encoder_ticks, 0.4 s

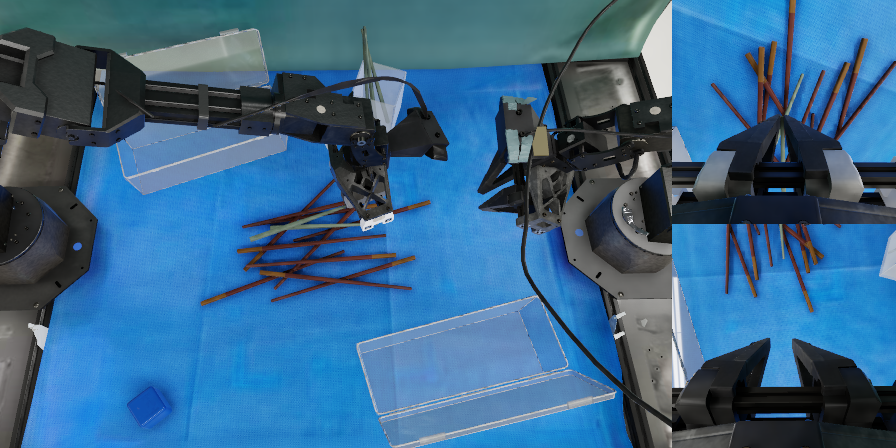R joints -7 -39 64 3 32 -5, 27 -223 136, 4 55 -83, 100 -6 1, 18. L joints 5 34 -17 1 70 -14, 52 -42 79, 2 -3 -100, -94 -33 -1, 2. Camera -316 4 798, 42 -2 -91, -2 -100 1
1973,1607,2771,2083,2410,1986,18,2110,2439,1857,2055,2845,1888,2

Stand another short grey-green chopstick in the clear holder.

1973,1607,2771,2083,2410,1986,18,2114,2426,1870,2056,2830,1886,0
